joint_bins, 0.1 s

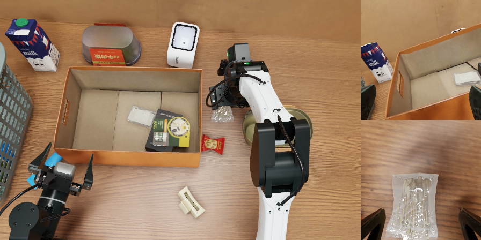R joints 9 134 104 -52 -5 -1, 472 -163 31, 12 11 -99, 18 -98 -9, 79. L joints 2 1 1 -5 9 19, 242 230 189, 99 -13 -10, -15 -95 -28, 94. Camera 64 -44 923, 36 2 -93, 6 -100 0

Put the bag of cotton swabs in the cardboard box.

128 129 129 128 128 128 215 128 128 128 128 128 128 255
